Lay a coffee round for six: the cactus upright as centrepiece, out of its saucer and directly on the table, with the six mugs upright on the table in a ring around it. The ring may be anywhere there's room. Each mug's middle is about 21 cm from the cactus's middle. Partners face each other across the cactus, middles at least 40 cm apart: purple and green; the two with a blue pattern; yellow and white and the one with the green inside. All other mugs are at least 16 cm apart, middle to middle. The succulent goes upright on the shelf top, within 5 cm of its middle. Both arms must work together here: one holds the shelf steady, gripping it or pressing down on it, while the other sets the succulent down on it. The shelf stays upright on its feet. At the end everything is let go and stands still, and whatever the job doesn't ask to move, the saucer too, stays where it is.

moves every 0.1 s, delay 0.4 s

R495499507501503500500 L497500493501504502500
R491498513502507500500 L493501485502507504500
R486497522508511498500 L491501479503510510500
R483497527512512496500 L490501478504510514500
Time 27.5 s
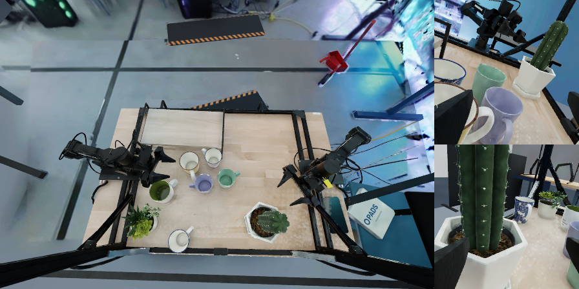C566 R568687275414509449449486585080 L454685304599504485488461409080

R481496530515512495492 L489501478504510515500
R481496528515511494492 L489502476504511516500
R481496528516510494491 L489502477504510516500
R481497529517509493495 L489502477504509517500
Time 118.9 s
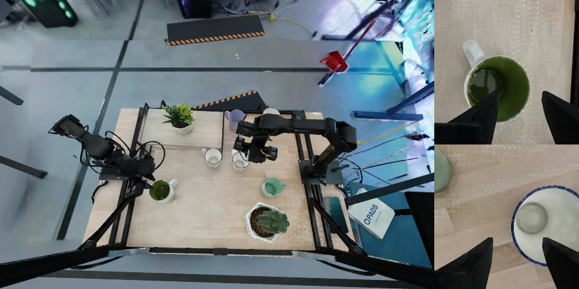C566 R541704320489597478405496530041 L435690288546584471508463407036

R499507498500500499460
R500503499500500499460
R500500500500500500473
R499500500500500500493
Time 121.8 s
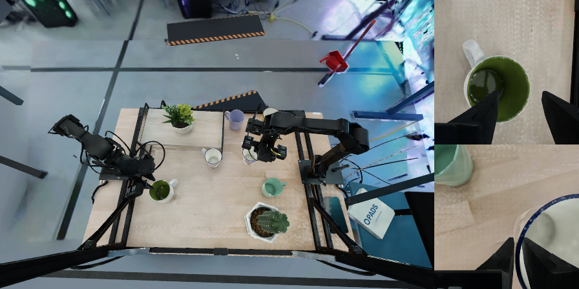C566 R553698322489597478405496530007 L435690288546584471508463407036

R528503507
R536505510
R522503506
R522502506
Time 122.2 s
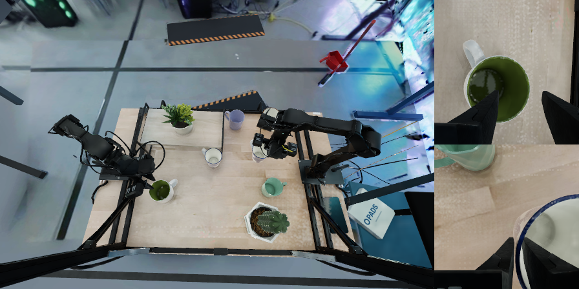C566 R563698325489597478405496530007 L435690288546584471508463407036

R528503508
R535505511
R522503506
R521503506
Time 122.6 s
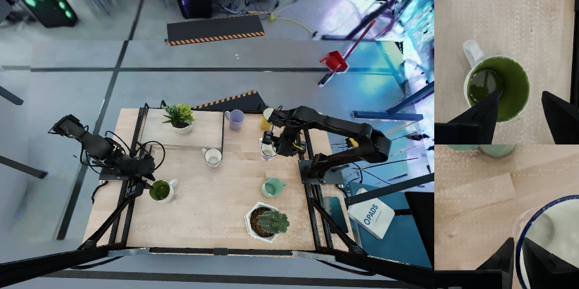C566 R574699328488597478405495531007 L435690288546584471508463407036

R528505508
R536506510
R536508510
R533509510
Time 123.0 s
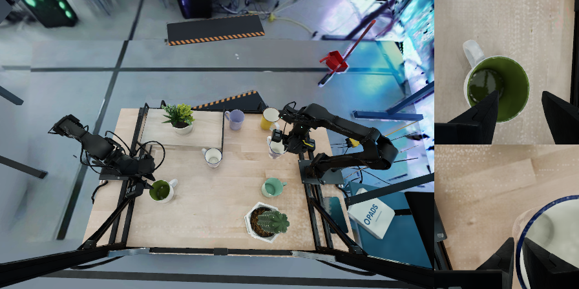C566 R585701331488597478405495531007 L435690288546584471508463407036

R526507508
R521508506
R517510504
R515510504
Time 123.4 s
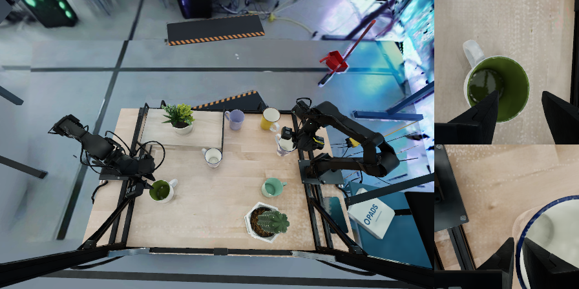C566 R599704336488597478405495530007 L435690288546584471508463407036

R510507502
R505508501
R502509500
R501508500
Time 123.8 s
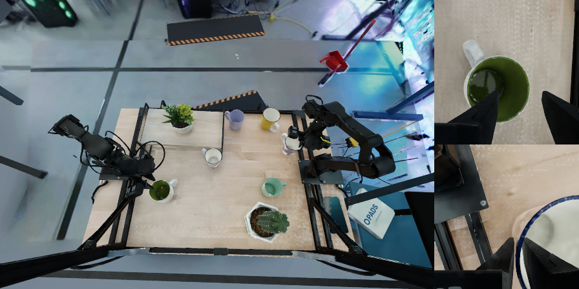C566 R606707338487597478405494530007 L435690288546584471508463407036

R501507500
R501506500
R501504500
R501504500
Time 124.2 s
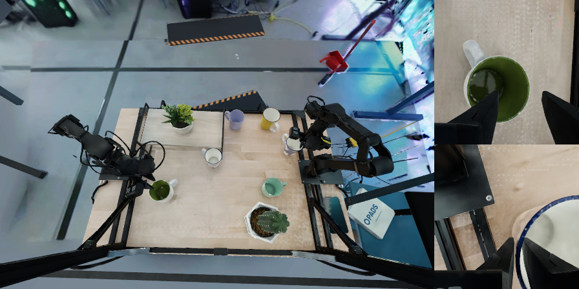C566 R608710338487597478405494530007 L435690288546584471508463407036

R500505500
R500506500
R500503499499500500531
R500502499499500500531
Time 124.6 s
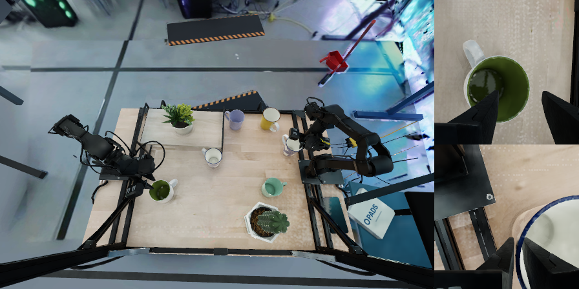C566 R608712338487597478405494530007 L435690288546584471508463407036

R500501499499500500524
R500501499500500500505
hold
hold
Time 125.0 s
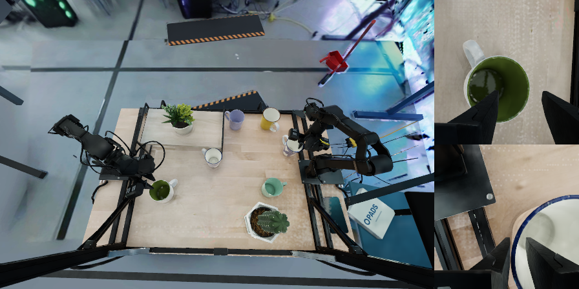C566 R608713338487597478405494530031 L435690288546584471508463407036

hold
hold
hold
hold
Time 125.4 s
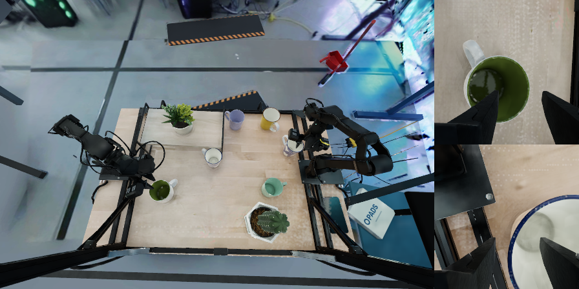C566 R608713338487597478405494530036 L435690288546584471508463407036

hold
R501492502 L499504494503499504500
R502485503 L497508487507497508500
R503477505 L496510484512494509500
R503472506501501500500 L496511484515493508500
R498473505505507502500 L497511483517494502506
R492476502509512503500 L497511482518494498506
R484481498509515505500 L497511482517496494500
R481484495508516505500 L497511483515498492500
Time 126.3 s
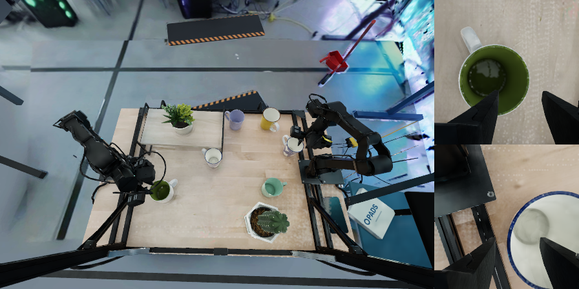C566 R609705340487597478405494531036 L433694282537592486516479404036

R478488494506516507500 L498507490509500495500
R478490493505516508500 L500502497503500498500
R478492493503516509500
R479492493501516509500
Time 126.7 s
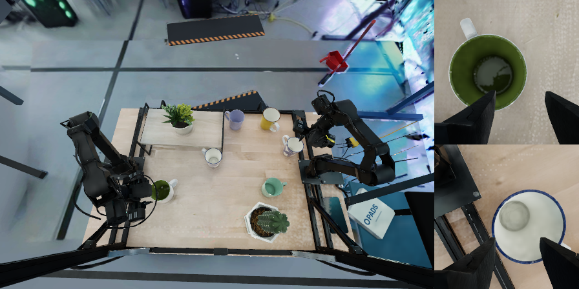C566 R604697339479597492413485546036 L431698275544589510521500402041

R488495496500509506500
R489496496499507506500
R488496496499508507500
R487495495499510507500
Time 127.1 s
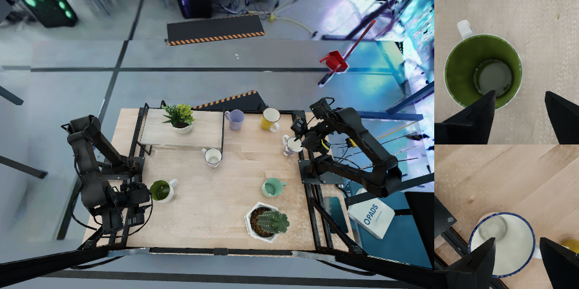C566 R595693337468595503428473564036 L431699274545588512521503402041

R494497497499506504500
R495498498499503503500
R494498499499503503500
R493497498499503503500
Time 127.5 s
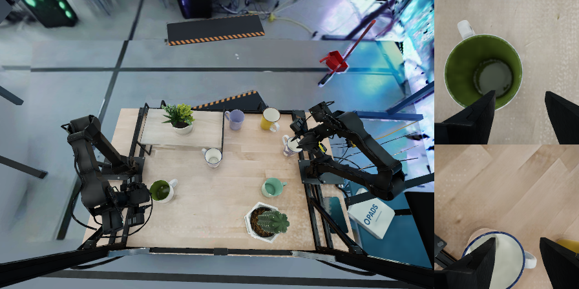C566 R591691335461592506438468572036 L431699274545588512521503402041

R495497498499503502500
R495498498499502502500
R495498499499502502500
R496498499499502502500
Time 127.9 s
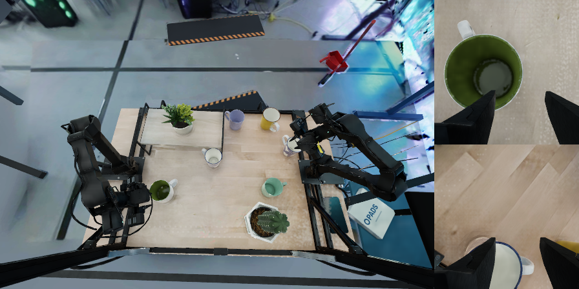C566 R588691334457590507443467575036 L431699274545588512521502402041

R497498499499502502500
R498499499
hold
hold
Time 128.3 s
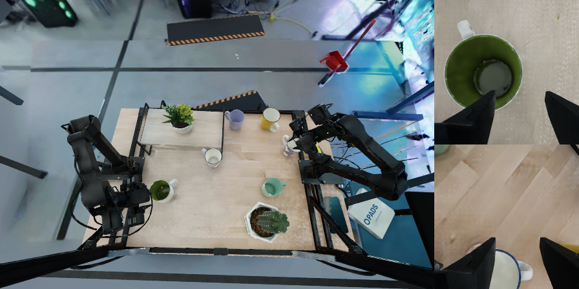C566 R587690333455589507445467577036 L431699274545588512521502402041

hold
hold
L504508500
L509516500
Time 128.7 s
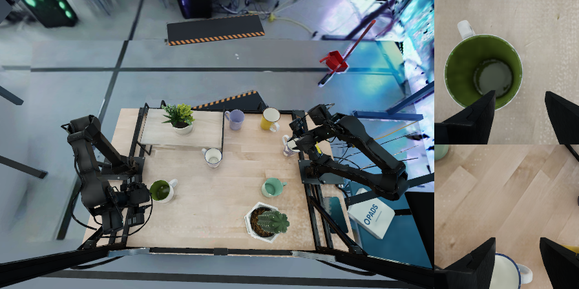C566 R586689333454589507447466577036 L431699274545588512521503402041

L513524500
L515529501
L514527502
L512524502
L509518502
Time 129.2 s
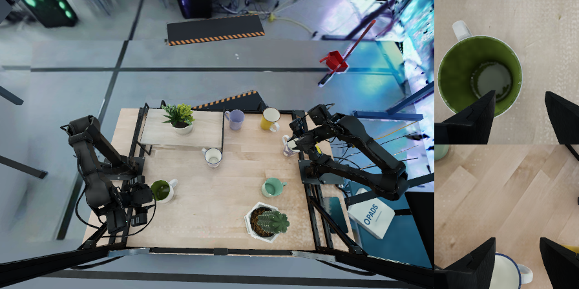C566 R586690333454589507447466577036 L434704275545588512521502402041

L506515502
L503507500500500500460
L501503500500500501460
L500500500500500501471
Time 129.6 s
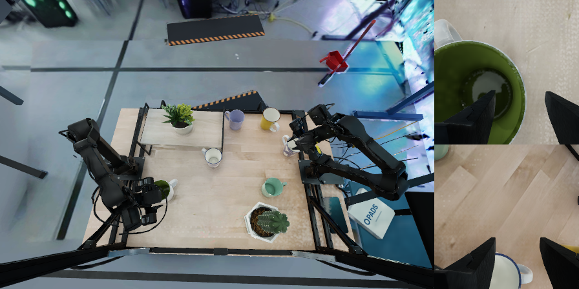C566 R586690333454589507447466577036 L439714275545588512521502402041

L500500500500500500491
L499501500500500500492
L500500500500500500492
L500500500500500500492
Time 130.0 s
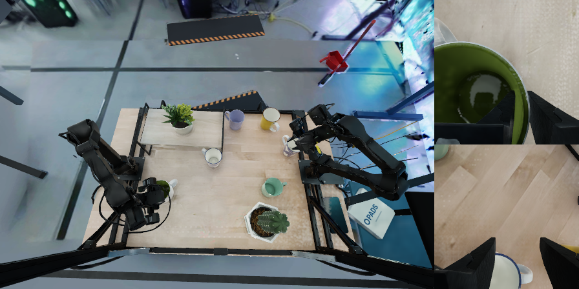C566 R586690333454589507447466577036 L440716276544589512521502402009

L500496500
L500491500
L500483499
L500478499
L500477500
